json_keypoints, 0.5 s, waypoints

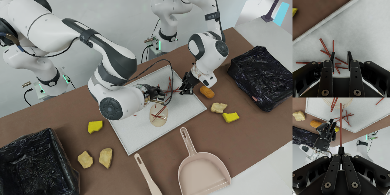R 504 27 246, -36 67 -65, -83 -55 -11, 2. L 463 213 47, -17 -28 -94, 88 -48 -1, 27. Camera 906 -237 961, -46 24 -85, 46 89 0
{"right": {"points": [546.8, -53.3, 324.0, 513.1, 33.1, 247.0, 494.9, 20.9, 244.5]}, "left": {"points": [483.0, 246.7, 159.9, 483.9, 201.4, 46.2, 442.3, 224.1, 46.8]}}

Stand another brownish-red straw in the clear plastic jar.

{"right": {"points": [556.3, -25.8, 327.0, 519.3, 61.4, 252.6, 501.8, 51.8, 252.7]}, "left": {"points": [476.6, 253.7, 156.5, 476.6, 206.4, 43.7, 435.5, 229.6, 43.8]}}
